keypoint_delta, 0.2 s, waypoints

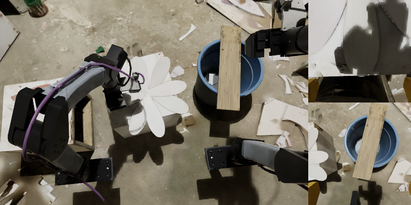R 307 484 311, -5 88 47, 99 0 11, 93. L -154 762 265, 0 100 0, 26 0 -97, 93. Camera 1169, -1 96 29, 100 1 0

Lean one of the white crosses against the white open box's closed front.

L500501501501500498499501498
